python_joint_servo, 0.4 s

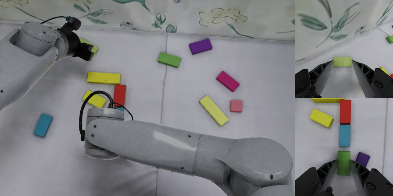R joints -31 -82 -3 -83 138 9 -78, 360 82 32, 17 0 -99, 1 -100 0, 29. L joints 17 -60 17 -47 -87 27 -10, 623 195 44, 48 -25 -84, -46 -89 0, 49. Camera 112 -24 1097, 33 2 -94, 8 -100 0
right.servo_j([-0.540, -1.426, -0.058, -1.456, 2.415, 0.162, -1.355])
right.gripper.move(0.029)
left.servo_j([0.304, -1.049, 0.303, -0.819, -1.522, 0.474, -0.180])
left.gripper.move(0.049)

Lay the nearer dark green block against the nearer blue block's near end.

right.servo_j([-0.532, -1.441, -0.096, -1.396, 2.419, 0.175, -1.295])
right.gripper.move(0.000)
left.gripper.move(0.050)
